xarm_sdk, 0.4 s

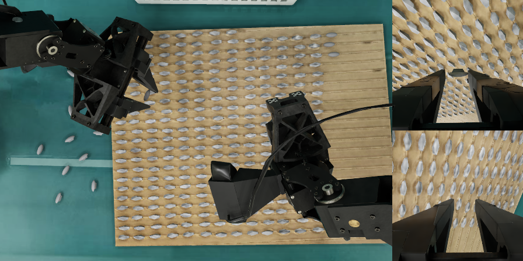R 30 -94 79, 45 12 -89, 85 25 46, 15. L 82 110 66, -17 -40 -90, 92 -39 0, 17. Camera -5 10 686, 5 3 -100, 1 -100 -3
right.set_servo_cartesian([30.1, -94.1, 79.2, 152.5, 0.7, 106.3])
right.set_gripper_position(220)
left.set_servo_cartesian([82.2, 109.5, 65.9, -179.9, 25.6, 66.8])
left.set_gripper_position(258)

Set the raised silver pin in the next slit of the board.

right.set_servo_cartesian([-13.0, -33.7, 105.5, 142.2, -1.0, 112.1])
right.set_gripper_position(235)
left.set_servo_cartesian([42.2, 63.0, 77.6, -180.5, 27.5, 47.0])
left.set_gripper_position(199)
